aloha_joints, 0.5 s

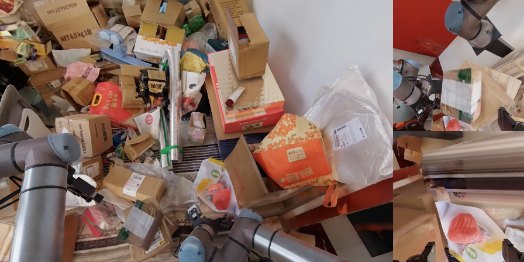R joints 134 -98 134 -126 -123 50, 268 -70 233, 38 -41 -83, 18 91 -36, 88. L joints 92 -86 81 -50 -119 45, 369 328 475, -48 -51 -71, 34 64 -69, 87. Camera 148 43 1115, 54 -12 -83, -22 -98 0
[1.614, -1.496, 1.418, -0.877, -2.071, 0.782, 1.00, 2.335, -1.705, 2.339, -2.193, -2.150, 0.880, 1.00]

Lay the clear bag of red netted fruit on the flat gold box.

[1.614, -1.494, 1.416, -0.876, -2.071, 0.783, 1.00, 2.277, -1.336, 2.460, -2.617, -2.248, 1.046, 1.00]
